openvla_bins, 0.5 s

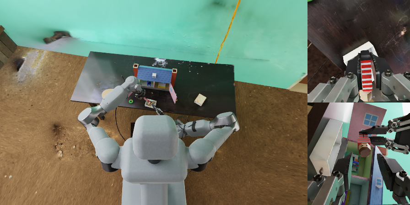R -6 25 1346, -66 -67 35, -19 -30 -93, 38. L -80 -35 1377, 23 33 92, 58 -80 14, 13. Camera 1274, 1 -47 -88

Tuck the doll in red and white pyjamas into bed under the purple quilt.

120 121 132 128 128 128 97 128 128 128 128 128 128 0
